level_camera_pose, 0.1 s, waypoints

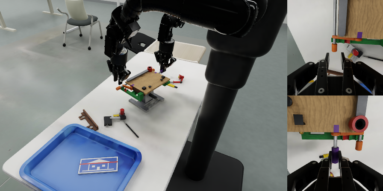R 111 541 966, -6 100 3, -73 -6 68, 16. L -118 515 805, -10 99 13, 72 16 -68, 29. Camera 677, 0 60 80, 100 -1 0
R528635492494600503427494568016 L471629451490599513572516432029

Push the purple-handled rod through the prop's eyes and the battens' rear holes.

R527635492494600503427493568000 L471629451490599513572516432030
